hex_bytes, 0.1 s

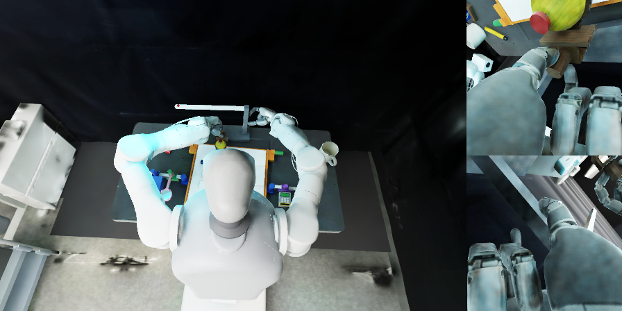R 101 1128 828, -70 70 9, -12 0 -99, 45, tips -51 -70 201, -47 -126 201, -24 -78 97, -3 -79 92, 16 -86 81. L -54 1106 727, 40 91 -5, -20 14 97, 16, tips -42 85 192, -42 110 192, -24 80 99, -4 81 93, 14 86 82. Camera 1281, 1 88 47, 100 -1 0

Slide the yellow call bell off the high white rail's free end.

7FE8038048008008007E080080080080080080080080080080080080080080080073D7BB8F6800800800FFF800800800800800800800800800800800800800800800
